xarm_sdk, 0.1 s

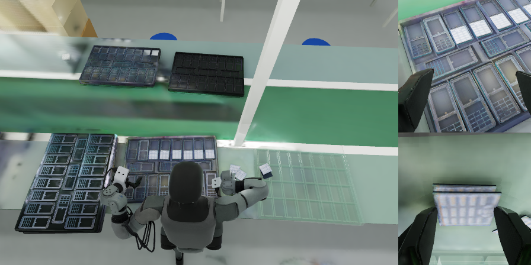R 172 -201 21, 0 -25 -97, 100 3 -1, 51. L 154 283 168, 76 -29 -59, -35 -94 0, 82. Camera -168 -34 1167, 50 2 -87, 7 -100 2
right.set_servo_cartesian([172.0, -201.4, 20.7, -179.5, 14.7, 92.1])
right.set_gripper_position(526)
left.set_servo_cartesian([154.0, 282.5, 168.0, 179.6, -54.1, -20.2])
left.set_gripper_position(850)

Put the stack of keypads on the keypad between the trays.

right.set_servo_cartesian([169.7, -201.8, 17.4, -178.8, 14.7, 92.0])
right.set_gripper_position(411)
left.set_servo_cartesian([154.0, 282.7, 168.0, 179.8, -54.1, -20.2])
